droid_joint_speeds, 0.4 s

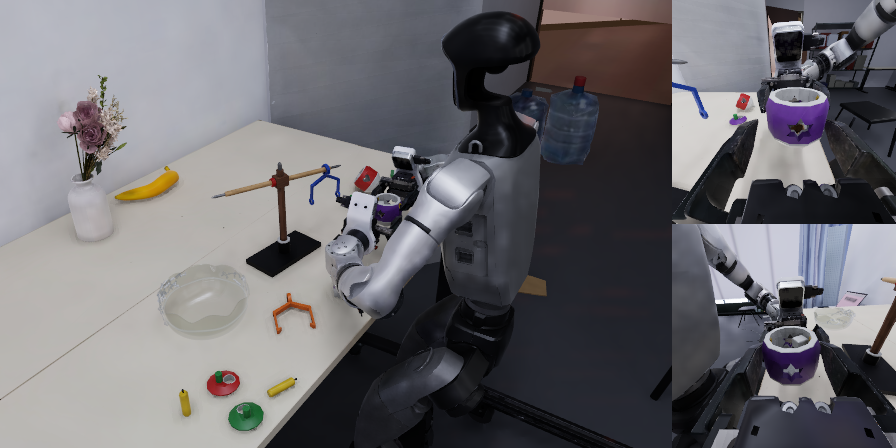R joints -22 -55 42 0 54 -19 64, 198 -36 132, -7 100 0, 100 7 -6, 60. L joints -26 49 -56 -3 -46 -24 -39, 201 -21 118, 6 -100 2, -100 -6 0, 72. Camera -264 889 718, 46 -72 -52, -84 -54 0

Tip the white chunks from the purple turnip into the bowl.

[0.00, 0.00, 0.00, 0.00, 0.00, 0.00, 0.00, 0.48, -0.01, -0.02, -0.01, -0.01, 0.01, 0.02, 0.03, 0.15]
